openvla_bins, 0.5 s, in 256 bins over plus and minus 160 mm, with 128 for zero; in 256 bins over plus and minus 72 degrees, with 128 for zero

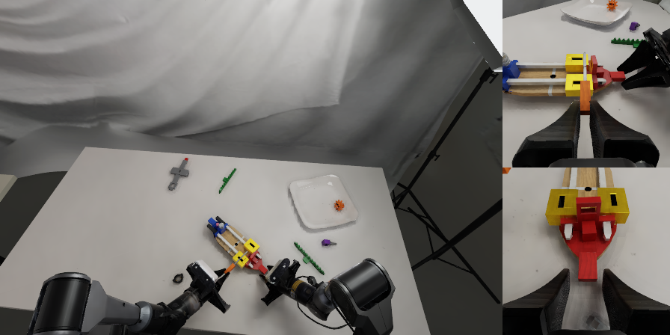R 51 348 874, -60 -3 80, 68 -56 48, 33. L -83 324 803, 58 -17 80, 72 57 -40, 10. Camera 919, 3 -64 -77

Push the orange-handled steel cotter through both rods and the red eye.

126 128 130 128 128 128 82 128 128 128 128 128 128 0
